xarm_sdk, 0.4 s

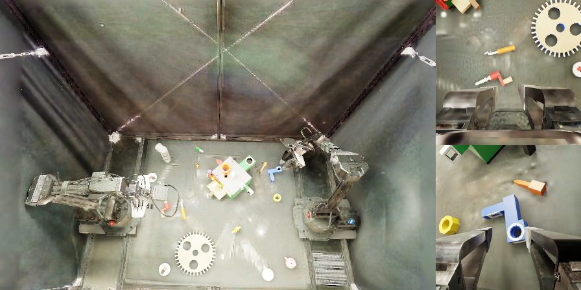R 258 -332 60, -34 64 -69, 91 5 -41, 37. L 2 254 275, 0 -29 -96, -100 0 0, 24. Camera -223 0 1250, 44 0 -90, 2 -100 1
right.set_servo_cartesian([258.1, -331.9, 59.7, -149.1, -36.9, 73.3])
right.set_gripper_position(550)
left.set_servo_cartesian([2.0, 254.0, 274.5, 179.9, -16.9, -89.8])
left.set_gripper_position(358)

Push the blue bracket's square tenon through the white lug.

right.set_servo_cartesian([255.9, -336.2, 37.7, -174.7, -59.2, 100.0])
right.set_gripper_position(555)
left.set_servo_cartesian([2.0, 253.9, 274.6, 179.9, -17.0, -89.8])
left.set_gripper_position(353)
